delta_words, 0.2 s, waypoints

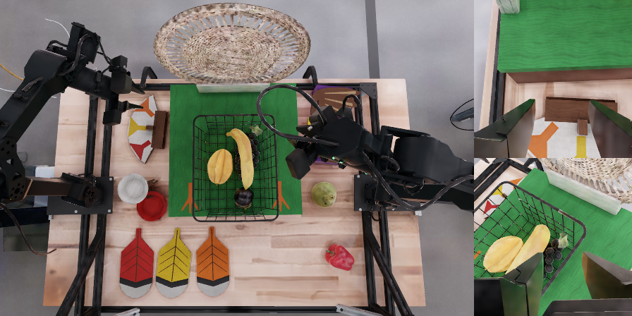R 134 588 133, -56 73 39, 74 21 64, 27. L -272 740 266, 57 82 -3, -4 -1 -100, 38. Camera 920, 1 99 13, 100 -1 0

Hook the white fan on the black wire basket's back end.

R right 2 up 5 away 10 tipaway 1 ccw 4 tipleft 1 open 1 L left 2 down 12 near 5 tipleft 2 open 1
